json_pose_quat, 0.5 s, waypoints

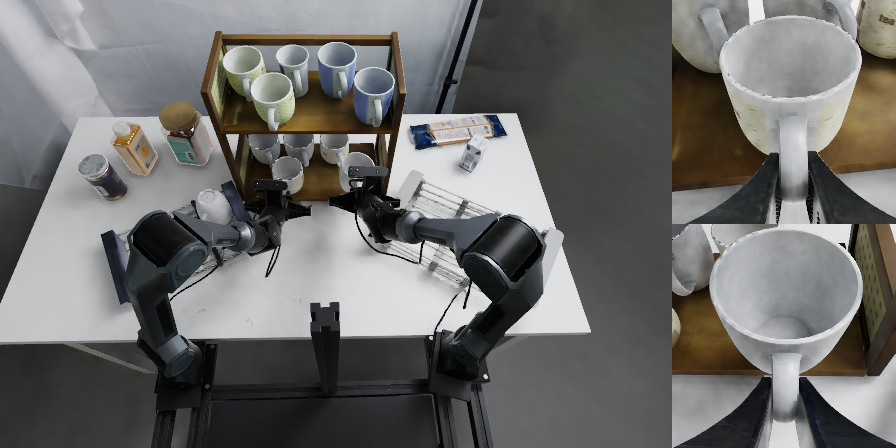R 362 -92 124, 75 13 -65, 4 -99 -15, 13. L 395 95 68, 84 -12 -53, -13 -99 1, 12. Camera -162 -22 900, 49 -2 -87, -2 -100 0
{"right": {"position": [0.362, -0.092, 0.124], "rotation": [0.078, -0.908, 0.014, -0.411], "gripper": 0.013}, "left": {"position": [0.395, 0.095, 0.068], "rotation": [0.037, 0.873, -0.054, 0.484], "gripper": 0.012}}

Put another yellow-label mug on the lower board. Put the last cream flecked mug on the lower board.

{"right": {"position": [0.393, -0.109, 0.096], "rotation": [0.005, -0.913, 0.003, -0.408], "gripper": 0.000}, "left": {"position": [0.399, 0.095, 0.058], "rotation": [0.031, 0.868, -0.061, 0.492], "gripper": 0.000}}
